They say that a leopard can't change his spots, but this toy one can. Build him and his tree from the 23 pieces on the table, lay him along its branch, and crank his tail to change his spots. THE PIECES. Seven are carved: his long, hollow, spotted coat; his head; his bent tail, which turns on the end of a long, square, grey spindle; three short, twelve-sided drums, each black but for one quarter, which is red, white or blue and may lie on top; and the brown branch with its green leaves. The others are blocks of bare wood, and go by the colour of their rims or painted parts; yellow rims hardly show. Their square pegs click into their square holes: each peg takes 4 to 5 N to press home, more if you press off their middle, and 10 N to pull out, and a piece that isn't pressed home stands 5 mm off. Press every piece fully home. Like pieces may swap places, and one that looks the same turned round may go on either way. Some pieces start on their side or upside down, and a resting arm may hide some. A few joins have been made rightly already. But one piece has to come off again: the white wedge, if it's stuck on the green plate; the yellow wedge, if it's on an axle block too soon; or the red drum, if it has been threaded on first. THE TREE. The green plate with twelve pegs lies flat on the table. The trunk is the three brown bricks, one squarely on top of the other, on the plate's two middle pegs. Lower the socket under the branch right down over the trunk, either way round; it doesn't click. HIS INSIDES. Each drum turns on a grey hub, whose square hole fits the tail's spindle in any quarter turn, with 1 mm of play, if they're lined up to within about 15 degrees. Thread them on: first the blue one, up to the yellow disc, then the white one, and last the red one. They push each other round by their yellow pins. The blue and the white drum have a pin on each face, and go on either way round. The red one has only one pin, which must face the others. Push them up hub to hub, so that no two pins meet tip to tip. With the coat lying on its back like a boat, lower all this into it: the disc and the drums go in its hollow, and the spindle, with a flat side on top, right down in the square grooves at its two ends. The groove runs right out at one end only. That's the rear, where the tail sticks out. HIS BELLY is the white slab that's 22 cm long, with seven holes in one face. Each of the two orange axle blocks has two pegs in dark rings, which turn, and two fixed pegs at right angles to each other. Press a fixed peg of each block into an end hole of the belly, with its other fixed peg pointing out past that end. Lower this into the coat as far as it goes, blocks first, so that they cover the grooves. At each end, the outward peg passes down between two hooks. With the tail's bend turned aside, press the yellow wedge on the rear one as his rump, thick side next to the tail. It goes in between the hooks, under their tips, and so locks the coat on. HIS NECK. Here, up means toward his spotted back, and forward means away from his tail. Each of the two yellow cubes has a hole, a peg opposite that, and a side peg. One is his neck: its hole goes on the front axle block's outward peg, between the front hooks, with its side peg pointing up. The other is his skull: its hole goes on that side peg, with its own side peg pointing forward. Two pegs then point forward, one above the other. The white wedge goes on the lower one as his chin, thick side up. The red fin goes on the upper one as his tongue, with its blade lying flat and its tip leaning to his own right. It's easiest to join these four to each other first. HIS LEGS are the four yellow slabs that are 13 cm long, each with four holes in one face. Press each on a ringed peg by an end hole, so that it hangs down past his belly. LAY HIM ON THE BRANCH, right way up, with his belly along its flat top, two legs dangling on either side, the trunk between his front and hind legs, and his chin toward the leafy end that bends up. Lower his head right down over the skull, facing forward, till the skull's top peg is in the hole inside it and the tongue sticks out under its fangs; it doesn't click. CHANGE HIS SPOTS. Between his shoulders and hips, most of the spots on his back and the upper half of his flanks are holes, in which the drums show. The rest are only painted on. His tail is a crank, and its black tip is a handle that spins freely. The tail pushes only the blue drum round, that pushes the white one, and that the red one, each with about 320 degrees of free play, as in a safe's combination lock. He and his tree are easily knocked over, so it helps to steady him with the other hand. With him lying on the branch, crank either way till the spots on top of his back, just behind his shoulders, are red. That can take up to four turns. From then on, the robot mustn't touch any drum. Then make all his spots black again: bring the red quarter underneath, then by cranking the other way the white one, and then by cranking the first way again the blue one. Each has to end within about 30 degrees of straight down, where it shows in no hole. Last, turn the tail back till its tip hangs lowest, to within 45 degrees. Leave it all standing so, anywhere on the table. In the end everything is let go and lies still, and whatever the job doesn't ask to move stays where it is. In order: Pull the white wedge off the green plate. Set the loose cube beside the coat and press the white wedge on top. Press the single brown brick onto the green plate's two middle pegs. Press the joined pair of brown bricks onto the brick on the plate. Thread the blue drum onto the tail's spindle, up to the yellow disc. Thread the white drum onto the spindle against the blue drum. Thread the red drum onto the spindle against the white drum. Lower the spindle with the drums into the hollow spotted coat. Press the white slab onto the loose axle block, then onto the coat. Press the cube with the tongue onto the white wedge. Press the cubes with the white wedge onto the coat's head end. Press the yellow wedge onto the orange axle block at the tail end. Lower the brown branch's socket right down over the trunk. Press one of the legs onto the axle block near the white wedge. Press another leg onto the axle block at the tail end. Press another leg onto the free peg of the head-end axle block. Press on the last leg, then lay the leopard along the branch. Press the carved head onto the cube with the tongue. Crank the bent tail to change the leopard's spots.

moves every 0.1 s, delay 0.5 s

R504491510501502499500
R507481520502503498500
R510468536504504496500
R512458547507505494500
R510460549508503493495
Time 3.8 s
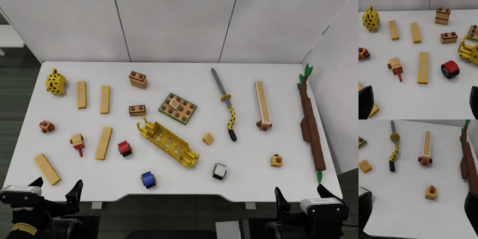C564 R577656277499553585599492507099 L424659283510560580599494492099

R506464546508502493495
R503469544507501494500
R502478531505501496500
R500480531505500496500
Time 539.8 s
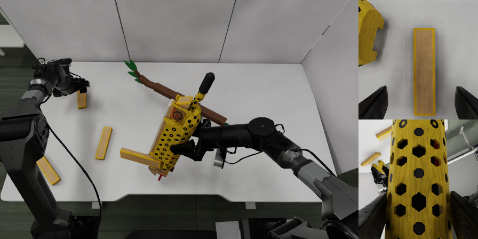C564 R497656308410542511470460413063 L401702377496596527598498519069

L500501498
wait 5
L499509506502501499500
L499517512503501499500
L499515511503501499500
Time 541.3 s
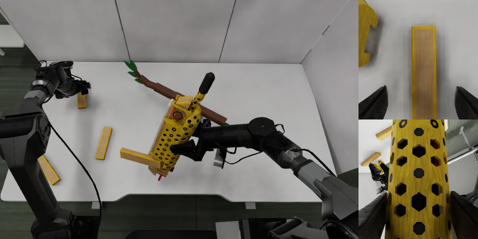C564 R497656308410542511470460413063 L401707378498596527598497519068

L499506507
L498506506502500500494
L498507506502500500494
L498506506
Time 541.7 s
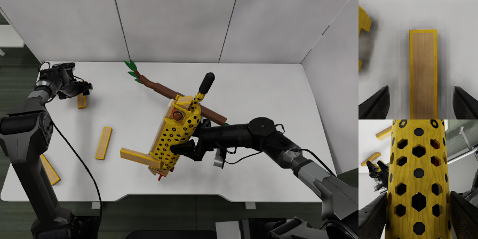C564 R497656308410542511470460413063 L401712380499596527598496519063

L499503506502500501460
L500500505502500501460
L500498504502500501460
L500498503502500501469
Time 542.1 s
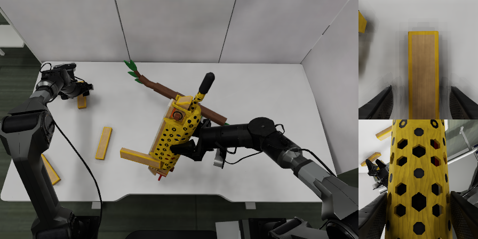C564 R497656308410542511470460413063 L401714381499596528598496519057

L499498504502500501469
L499498503502500501469
L500498503
L500498503
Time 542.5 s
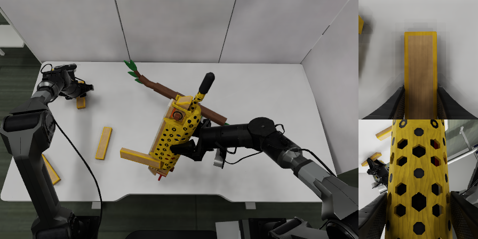C564 R497656308410542511470460413063 L400716382499596528598495519031

L500498503
L500498503
L500499502
L500498502
L500498502
L500499502
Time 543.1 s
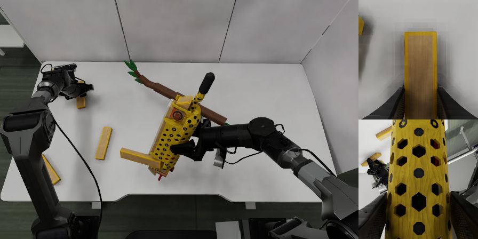C564 R497656308410542511470460413063 L400716382499596528598495519031

L499498502
L499498502
L500499502
L500499502
L500498503
L500498502
L500498502
L500499502
L500499502
L500498502
L500498502
L500499502
L500499502
L500498502
L500499502
L500498502
L500498502
L498486496500500501490
L497474489498500501490
L501458478497500502490
L505447469498500502490
L510442465499501502490
L515442465500502502490
L522441470503506503490
L529441474505510505490
L533442482507514507490
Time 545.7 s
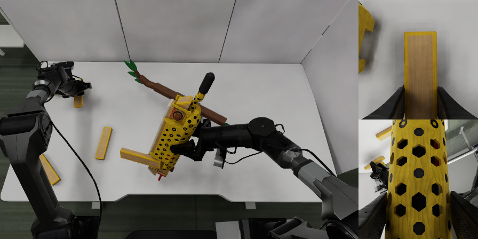C564 R497656308410542511470460413063 L400710380499596527598496519031

L535442487509517508490
L536444491511519509490
L536446492512519510490
L536447490512519510490
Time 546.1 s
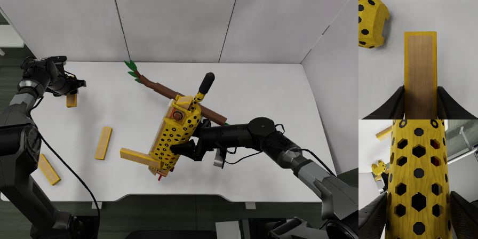C564 R497656308410542511470460413063 L404688369497596528599498516031

L535448488512519510490
L535449485513519510490
L534450483513519510490
L534454481512519510490
